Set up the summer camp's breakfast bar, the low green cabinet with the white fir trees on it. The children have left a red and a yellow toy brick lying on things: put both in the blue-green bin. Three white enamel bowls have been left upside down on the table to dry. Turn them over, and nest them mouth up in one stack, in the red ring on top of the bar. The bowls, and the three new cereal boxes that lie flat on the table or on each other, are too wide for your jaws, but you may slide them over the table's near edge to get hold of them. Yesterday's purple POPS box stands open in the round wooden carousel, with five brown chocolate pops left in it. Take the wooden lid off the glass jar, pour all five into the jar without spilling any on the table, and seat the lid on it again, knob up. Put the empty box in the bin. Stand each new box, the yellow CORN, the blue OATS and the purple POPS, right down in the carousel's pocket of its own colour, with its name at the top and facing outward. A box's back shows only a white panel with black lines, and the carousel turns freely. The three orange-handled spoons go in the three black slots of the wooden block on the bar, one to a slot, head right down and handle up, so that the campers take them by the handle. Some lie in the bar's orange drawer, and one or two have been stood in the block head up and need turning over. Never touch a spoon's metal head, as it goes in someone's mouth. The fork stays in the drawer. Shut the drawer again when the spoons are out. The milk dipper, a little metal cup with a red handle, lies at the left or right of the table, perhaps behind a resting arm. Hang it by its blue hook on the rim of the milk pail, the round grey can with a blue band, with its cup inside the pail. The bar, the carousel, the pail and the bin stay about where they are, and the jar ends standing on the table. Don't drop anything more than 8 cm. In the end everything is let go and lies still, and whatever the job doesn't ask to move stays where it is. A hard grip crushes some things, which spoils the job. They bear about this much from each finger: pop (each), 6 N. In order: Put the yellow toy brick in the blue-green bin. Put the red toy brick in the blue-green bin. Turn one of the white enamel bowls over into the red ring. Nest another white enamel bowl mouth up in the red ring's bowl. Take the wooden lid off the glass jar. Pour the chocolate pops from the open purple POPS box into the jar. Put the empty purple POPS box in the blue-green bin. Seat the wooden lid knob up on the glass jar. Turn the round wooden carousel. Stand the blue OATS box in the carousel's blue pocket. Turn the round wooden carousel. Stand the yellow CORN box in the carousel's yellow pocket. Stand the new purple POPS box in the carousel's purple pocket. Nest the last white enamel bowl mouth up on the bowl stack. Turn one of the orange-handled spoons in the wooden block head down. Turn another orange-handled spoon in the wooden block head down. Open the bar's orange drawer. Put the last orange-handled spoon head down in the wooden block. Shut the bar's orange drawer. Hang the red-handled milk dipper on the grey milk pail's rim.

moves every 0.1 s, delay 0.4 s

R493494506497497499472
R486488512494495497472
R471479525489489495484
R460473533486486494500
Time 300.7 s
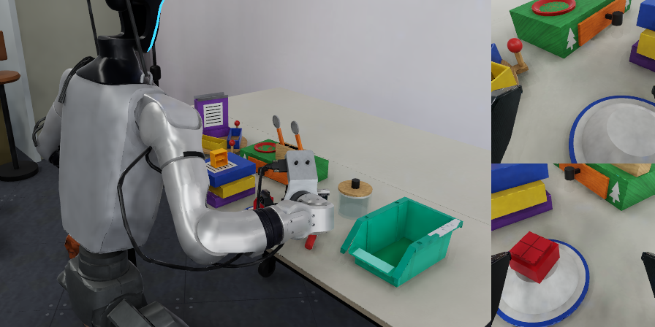C524 R519614479480527594598504520082e490598413 L469617546597523488486507401082e399602512

R453473539484482494500
R450478538483481494500
R453487534483482496500
R456494530483483496500
R465502523484486498500
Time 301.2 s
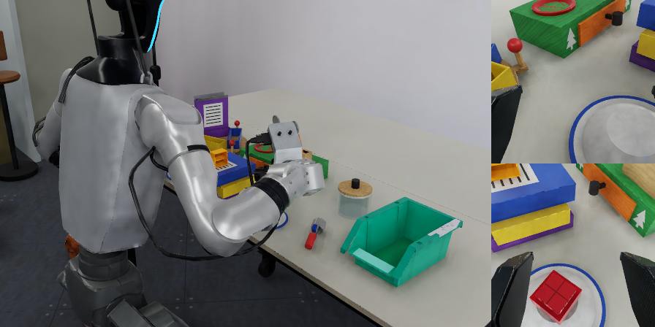C524 R508604490469543585593498536054e498593417 L469617546597523488486507401082e399602512

R471506518486488499500
R485508508490494500500
R495506504495498500500
R502504500
R503500502
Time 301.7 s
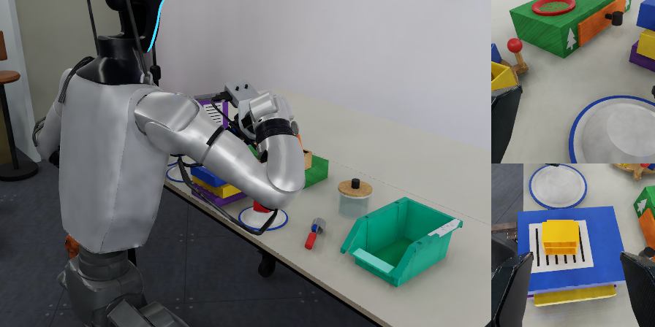C524 R490597505453560565580498560054e514587435 L469617546597523488486507401082e399602512

R503498502
R502498502
R501498502
R501499501
hold
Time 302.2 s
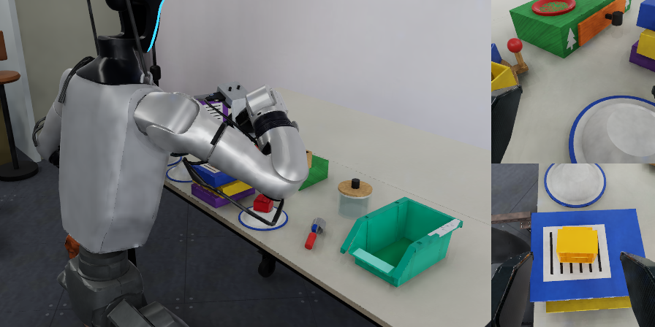C524 R489599505451563560579502561054e516586440 L469617546597523488486507401082e399602512

hold
R496510506500498500500
R492521512500496500500
R489529516499495499500
R489531515499495499500
R493522509499496499500
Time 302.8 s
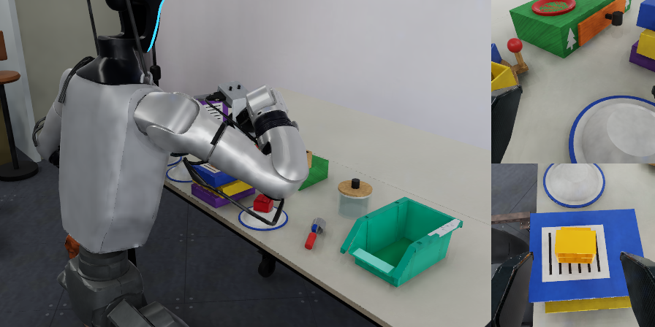C524 R488599506451563560579502562054e515586441 L469617546597523488486507401082e399602512

R497511504
R499504500
R498501499
hold
hold
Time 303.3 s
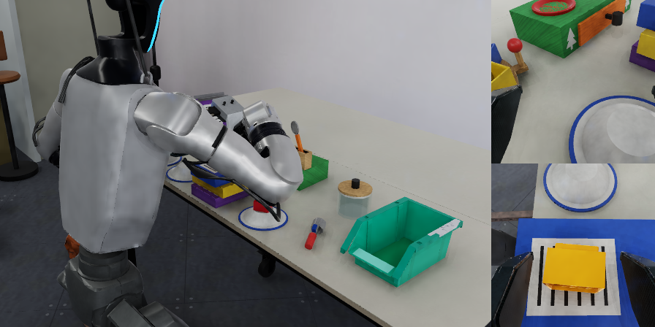C524 R485609511448564557575502566054e514590444 L469617546597523488486507401082e399602512

hold
hold
R500500500499500500460
R500500500499500500460
R500500500500500500460
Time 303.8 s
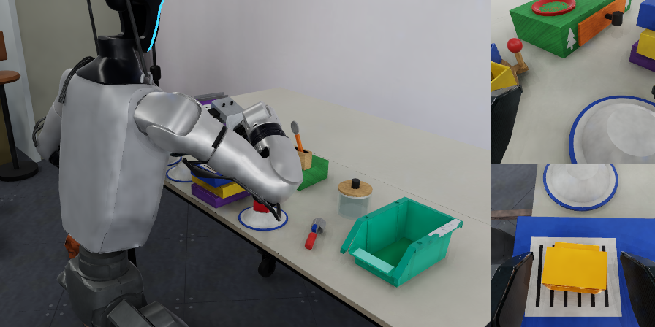C524 R485609511448564557575501567054e514590444 L469617546597523488486507401082e399602512

R500500500500500500468
R500500500500500500468
R500500500500500500468
hold
hold
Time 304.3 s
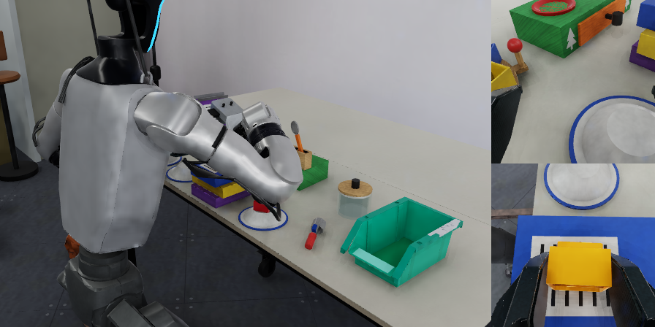C524 R485609511448564557575502567033e514589444 L469617546597523488486507401082e399602512

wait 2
R501488499
R502477498500501500490
R509473493499505500490
R515478487498508500490
R530486476496516500490
R540489468496522499490
R552491458495529499490
R558489454496532498490
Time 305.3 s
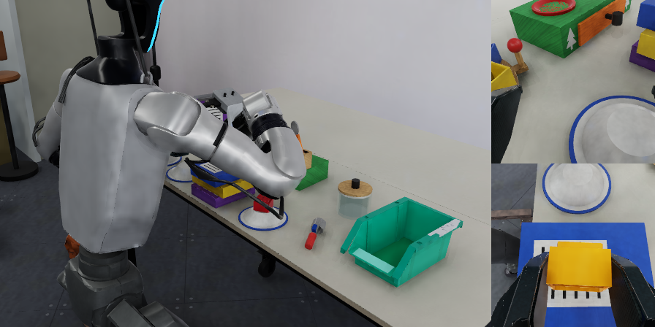C524 R488602509452565558578502563033e515587442 L469617546597523488486507401082e399602512

R562489452497534498490e483480446
R562489453498534498490e480479452
R564489455500536497490
R566489456502537496490
R568494452502540495490
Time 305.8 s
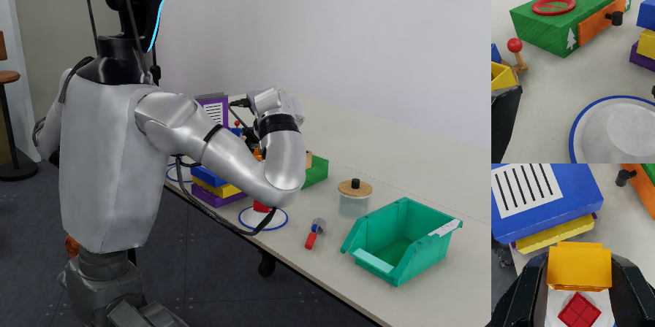C524 R509601490479573565597506525033e512583425 L469617546597523488486507401082e399602512

R571497449501542494490
R570502447502543495490
R568506444502544496490e493507496
R561509447502541497490e496509500
R554510451502538497490
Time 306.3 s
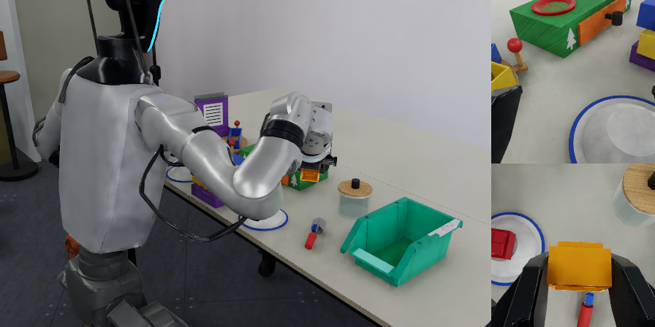C524 R539600468522573565593504464033e504581412 L469617546597523488486507401082e399602512

R544514465502529497490
R538520472500523498490
R530531486499514499490
R525538495498508499490
R521537501498504499490
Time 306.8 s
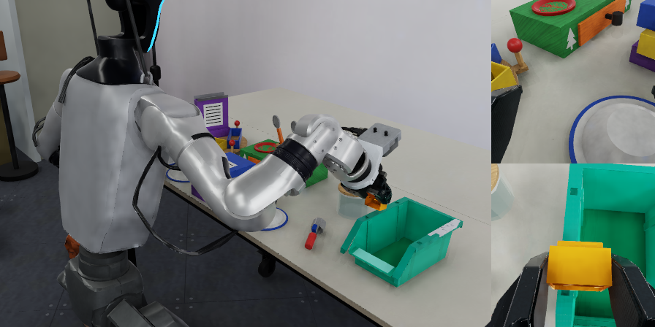C524 R562605451554569548563504423033e502585413 L469617546597523488486507401082e399602512

R517533503497501499490
R510521501
R504510499
R502501498
hold
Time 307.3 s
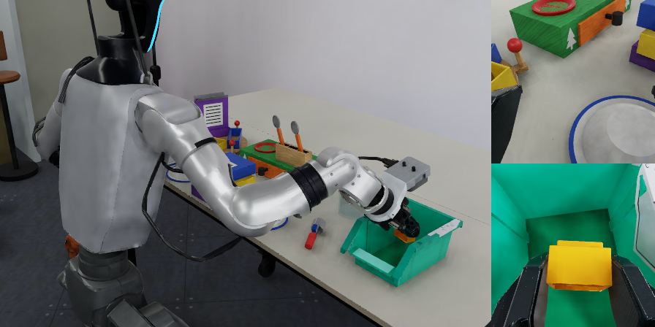C524 R572619449561569540552504415033e504590418 L469617546597523488486507401082e399602512

hold
R501498499
hold
hold
hold
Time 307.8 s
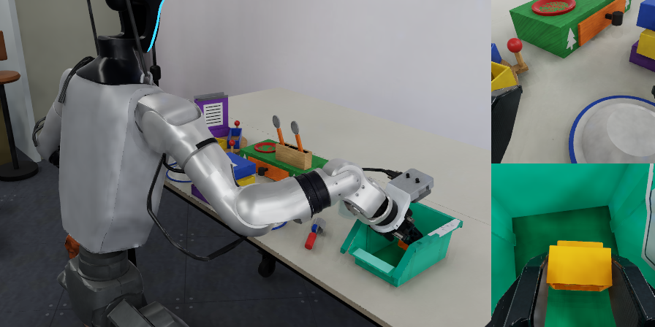C524 R573622449560569539552503415032e505591420 L469617546597523488486507401082e399602512

hold
hold
hold
R500500500500500500514
R500500500500500500508
R500500500500500500506
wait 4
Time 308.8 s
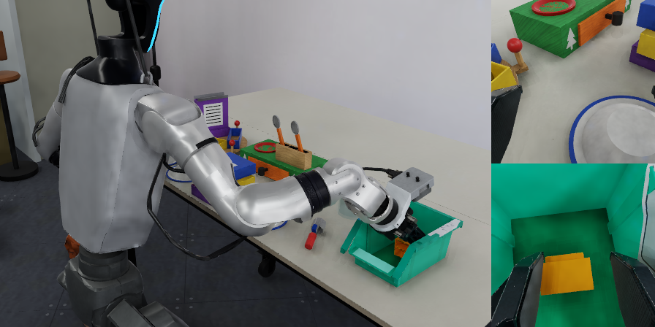C524 R574622449561569539553502415040e504591419 L469617546597523488486507401082e399602512

R494489496
R488477493
R481466491
R478462494502499500500
R473471501503495500500
R470480508503492499500
R459490520504486498500
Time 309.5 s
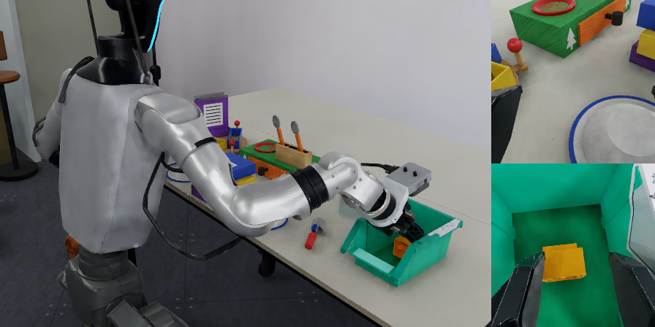C524 R570616447561570538553500415040e503590417 L469617546597523488486507401082e399602512

R449494529504482498500
R440498535504478498500
R435500538504476498500e473508488
R433504540503476498500e474505488
R432505542504476498500
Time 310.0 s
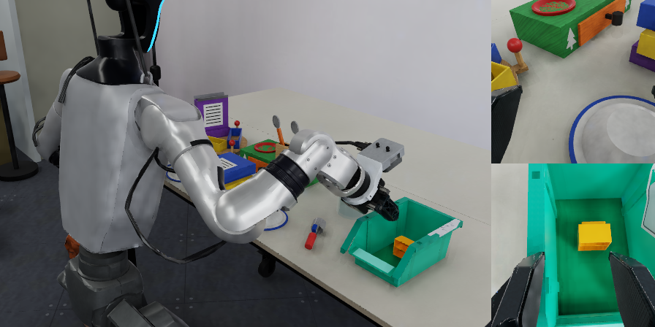C524 R555608451556568548565501424040e497590411 L469617546597523488486507401082e399602512

R436507540503478499500
R439510536502479500500
R450510529501484501500e493492492
R458511523501487502500e502468480
R465508520502490503500
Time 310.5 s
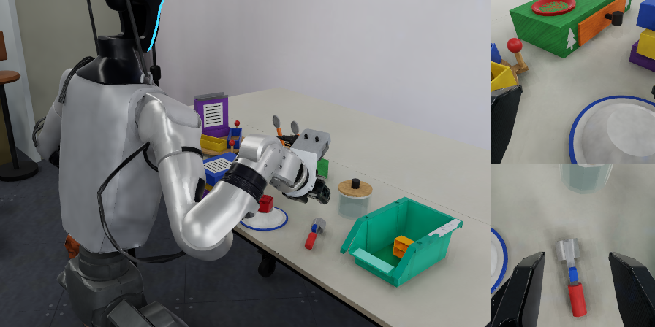C524 R527609468537563568587500451040e487592407 L469617546597523488486507401082e399602512

R470505520504492504500
R482502514504497503500
R490501507504500504500e506489499
R495501501502502503500
R497501499501501503500
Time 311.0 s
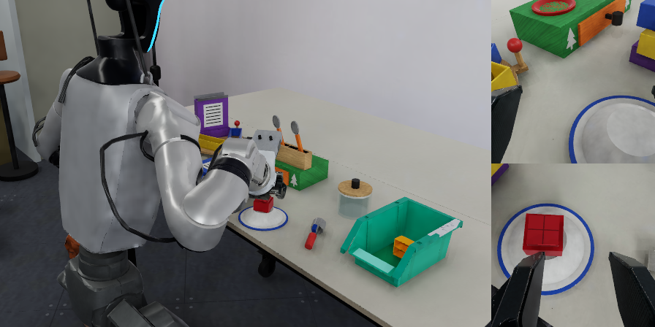C524 R511613477524564573596497472040e488583402 L469617546597523488486507401082e399602512

R498502499
R499502499e497506500
R500502499
R501502498
hold
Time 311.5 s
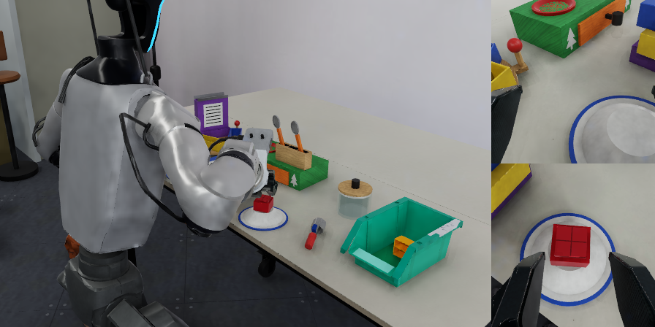C524 R508613479522562575596500472040e491577402 L469617546597523488486507401082e399602512

hold
hold
hold
hold
R501511507
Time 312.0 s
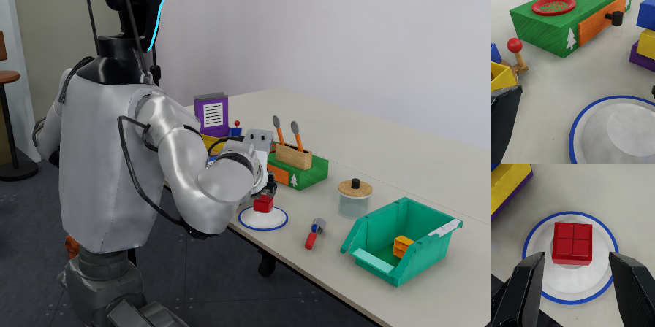C524 R508613479521563575596501472040e491579402 L469617546597523488486507401082e399602512

R503522514500501500500
R503531518
R501535516497502501500
R499526508496501501500
R498515501497500500500
R498505498
hold
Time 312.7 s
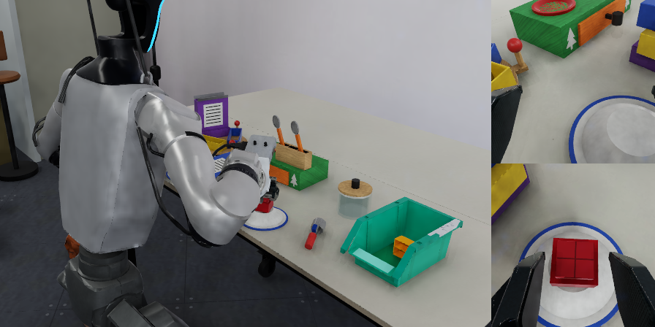C524 R510620486522561576596502471040e493585406 L469617546597523488486507401082e399602512

hold
hold
R499499501500499499460
R500499501500499500460
R500499501500499500469
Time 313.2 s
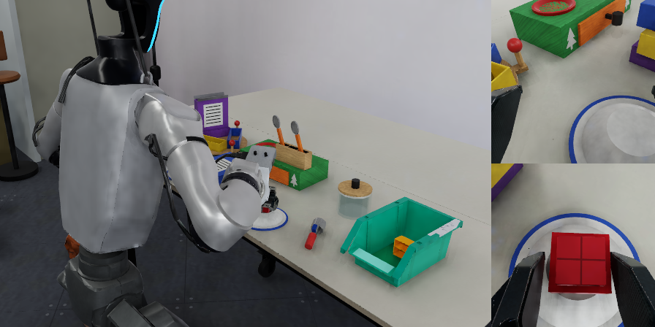C524 R510624486522563574595502470040e494589408 L469617546597523488486507401082e399602512

R500500500500500500469
R500500500500500500469
hold
hold
hold
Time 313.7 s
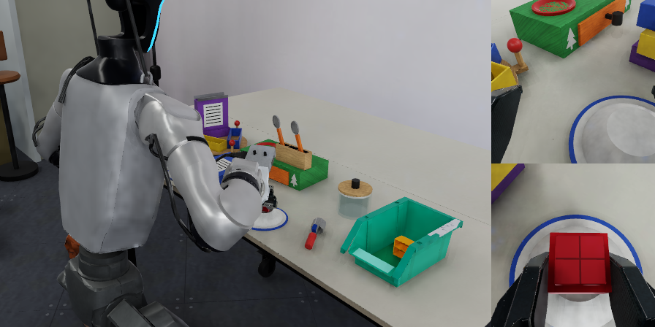C524 R509624486522563574596501471032e495588408 L469617546597523488486507401082e399602512

hold
R501488499
R502476498500501500490
R507471494500503501490
R511474490500505501490
R518479484499508501490
R521482482500509501490
R534479470500514501490
R547475460499519501490e483475485
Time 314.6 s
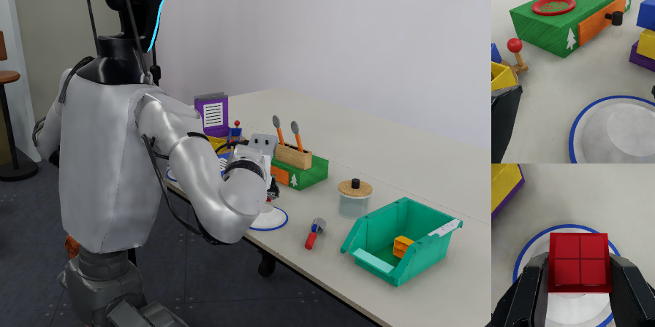C524 R511616484523564573595501468032e495583406 L469617546597523488486507401082e399602512

R556475450499524500490e481480486
R560473447501526498490
R561481442501528498490
R560488439500528499490
R557495442500527499490
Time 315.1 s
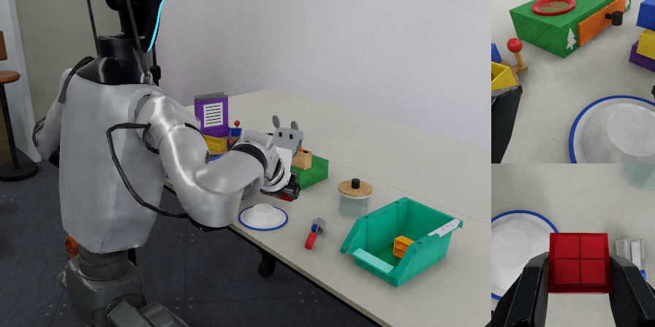C524 R528609466539568562583503445032e490575401 L469617546597523488486507401082e399602512

R553500445499525498490
R544509459498519498490
R536515471498514499490
R530527485499509499490
R527536493499506500490
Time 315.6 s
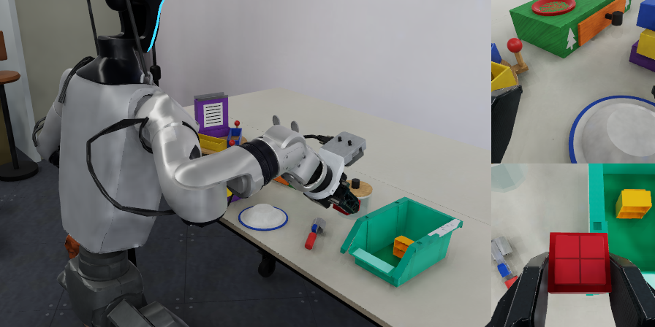C524 R549606445558568545559503420032e488573400 L469617546597523488486507401082e399602512

R522538499499503500490
R517537499497502501490
R511522498
R504513495
R502503495
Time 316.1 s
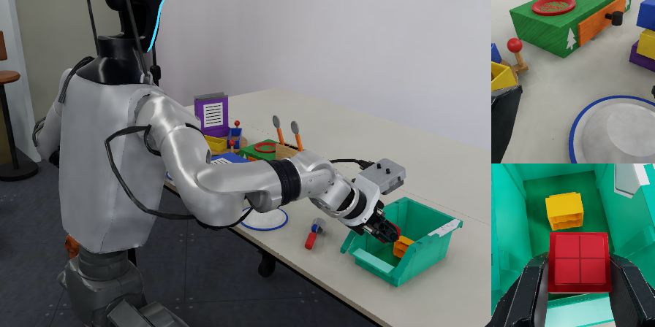C524 R561617441563568538549503413032e493576403 L469617546597523488486507401082e399602512

R504498497
R504497497
R504496497
R503496498
R503496499
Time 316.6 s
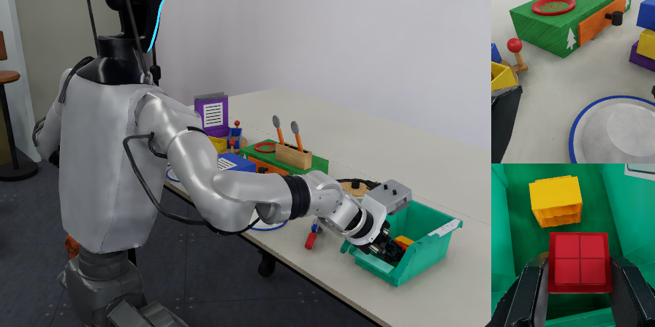C524 R563624441562569536549502413032e496579405 L469617546597523488486507401082e399602512

R502498499
hold
hold
hold
hold
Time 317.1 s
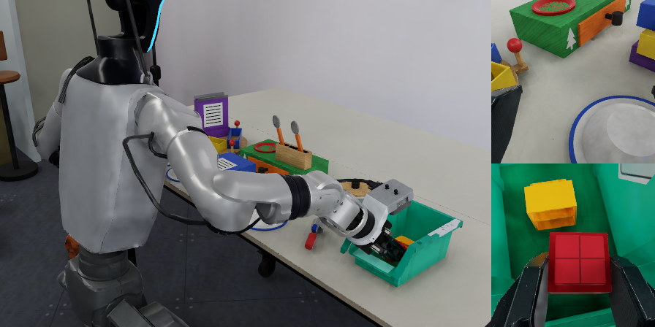C524 R564623441563569536548502412032e496579405 L469617546597523488486507401082e399602512

R500499500500500499514 L498500504505500504460
R500500500500500500508 L495500508511500508460
R494488497500500500506 L491500516521501517460
R487477493 L487500522528501522471
R480462496503498499500 L485500525533503527483
R479454501506497497500 L483501526534504529494
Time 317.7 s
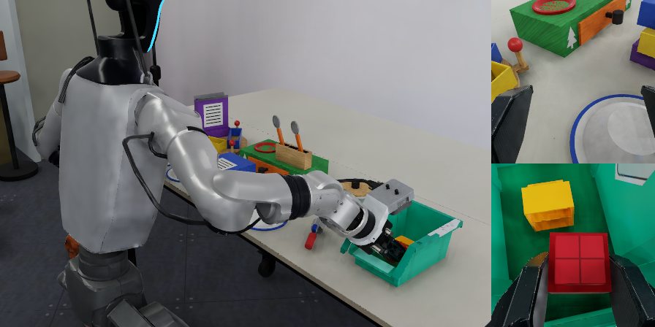C524 R564623440564568536548501412041e495578404 L468617546596527489486510402048e398600514

R479455513512492494500 L483499527535505530500
R477463521515489493500 L482500527534506531500
R470462537524480489500 L483501525532507531500
R461460545529474487500 L483501524530508531500
R454460549532470487500 L486500519524507524500
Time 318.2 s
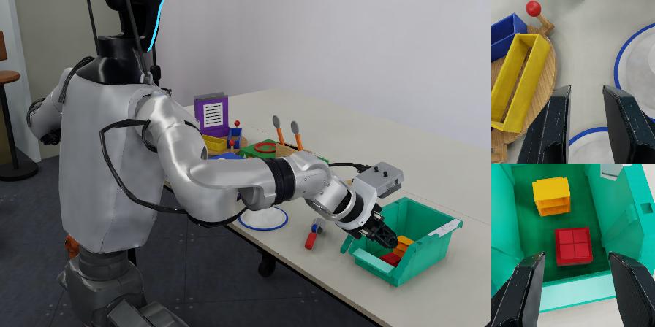C524 R556610438563567539551502414040e488574400 L462618556577564504467544416020e395590521

R450461549532469488500 L489500516518505519500
R457471539526474492500 L494499510510502510500
R464480530519479496500 L497498507506501505500
R478491516510488499500 L498497505503500502500
R489498507505494501500 L499497505
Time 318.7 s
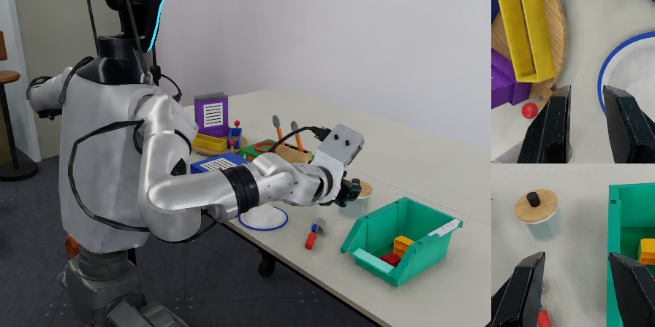C524 R540593456549529582579523444040e478579398 L455619564548584524437552442020e394580527

R495502502 L499497505
R497503501 L499496505
R498503500 L499497504
R498503500 L499497504
R499502500 L500498503
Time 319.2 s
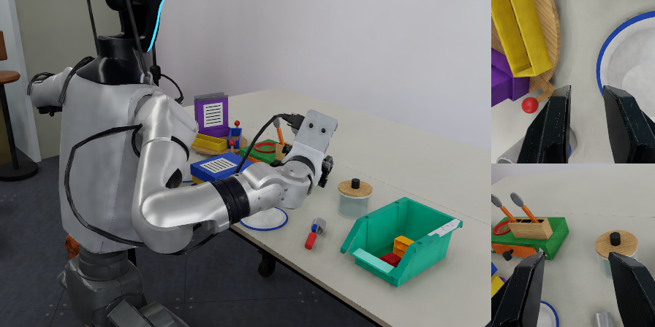C524 R531587463534512593590526464040e476584399 L454619564544586527434551445020e395579528

L500499502
hold
hold
hold
L504511504
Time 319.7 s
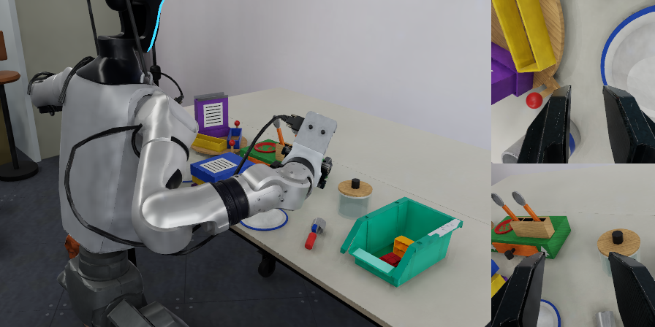C524 R531588463534513593589527464040e476584399 L454618565544585528434552446020e395579528

L508521508499500499500
L509530509
L508534507
L505523504
L502513500
L492505490
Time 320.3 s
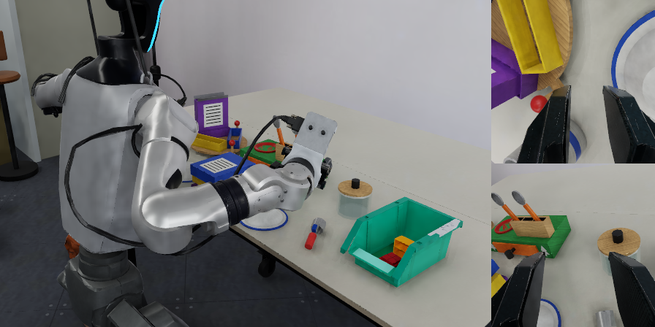C524 R531588463534513593589527464040e476584399 L457623569545584529436553445020e397580529

L485502483
L483497480
L485495479
L493495486500501497500
L500496493
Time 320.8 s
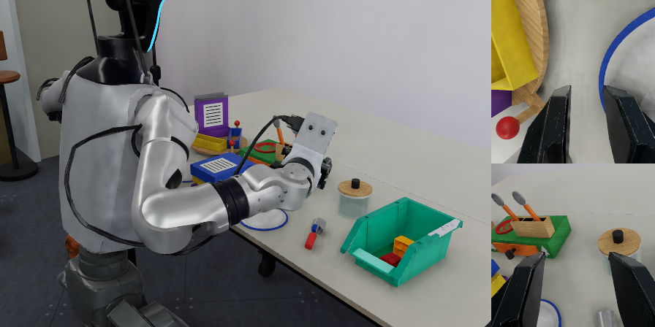C524 R531588463534513593589527464040e476584399 L453630567543586528434551445019e397582528

L505496499500500497500
L503499498
L505488499
L507478501
L503472500500500498500
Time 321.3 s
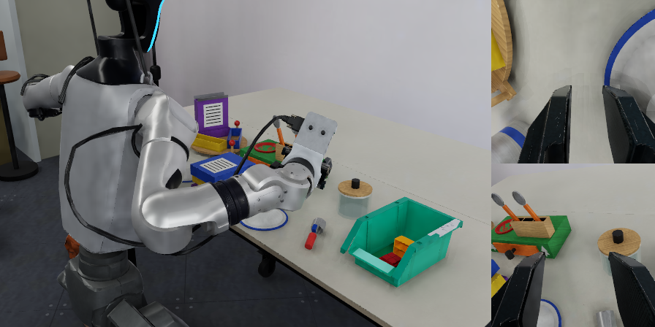C524 R531588463534513593589527464040e476584399 L449629563544585529434552445019e392580524

L499471498502499497500
L494479495505498494500
L491486493507497492500
L481492488514494486500
L473493483520493481500
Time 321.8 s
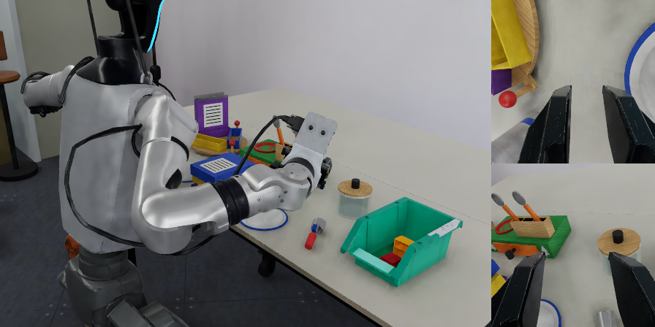C524 R531588463534513593589527464040e476584399 L449620563545584530436554445019e389579520

L470494478524494478500
L474494476525497478500
L478502472522501480500
L480510470519504482500
L481518469516506484500
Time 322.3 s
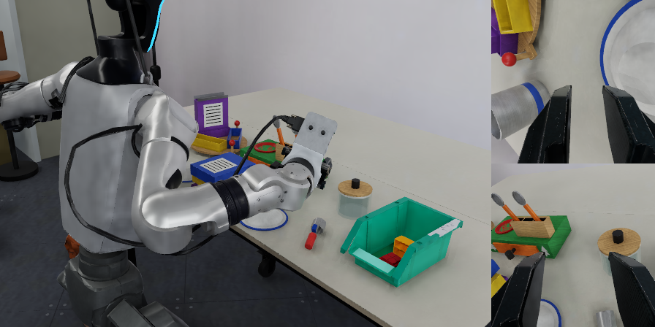C524 R531588463534513593589527464040e476584399 L439619558556566550457575450019e383582504

L480524469514507486500
L482527471511507489500
L483527473508507491500
L490518481504504495500
L494512486
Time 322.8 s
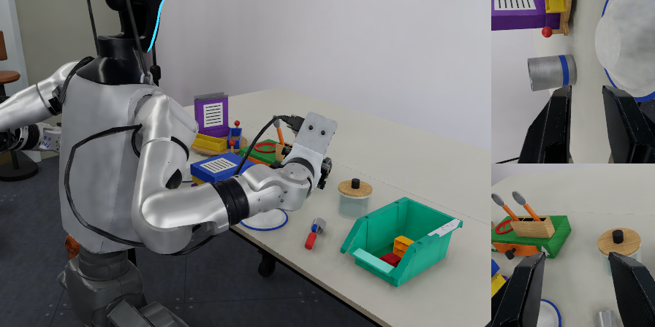C524 R531588463534513593589527464040e476584399 L428622548572525565481597483019e382585484

L498505491
L499504493
L499504494497500500500
L500504494497500500500
L500503495
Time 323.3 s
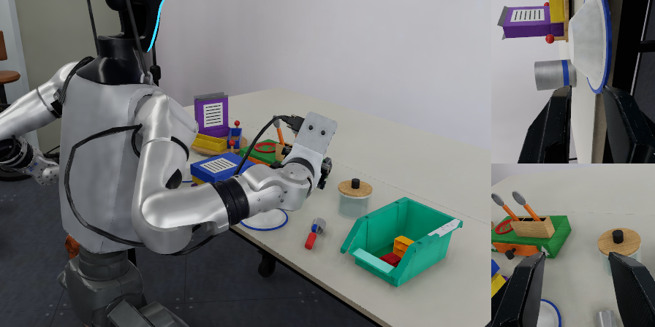C524 R531588463534513593589527464040e476584399 L425626543576516563486599492019e384588483

L500501497
hold
hold
hold
hold
